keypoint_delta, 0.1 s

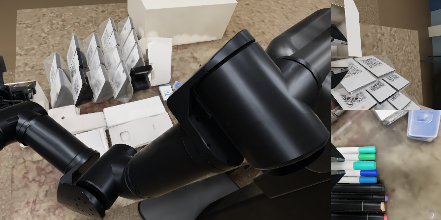R 221 758 498, -1 100 0, 97 1 -23, 12. L -385 601 430, -16 58 80, 98 0 19, 35. Camera 820, 12 83 54, 99 -14 0

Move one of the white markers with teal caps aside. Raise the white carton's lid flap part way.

R502501499513500495490499501 L500500502497499500506499502
